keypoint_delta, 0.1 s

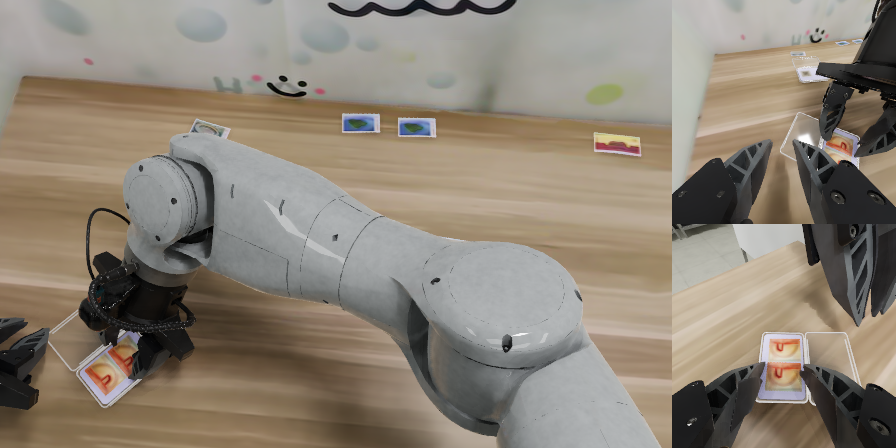R -238 782 206, -43 81 -40, -69 0 72, 45. L -335 744 220, 27 70 66, 93 0 -37, 24. Camera 801, 0 91 43, 100 0 0

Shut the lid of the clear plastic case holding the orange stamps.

R500500499504501496496501503 L500500500496500502504500498
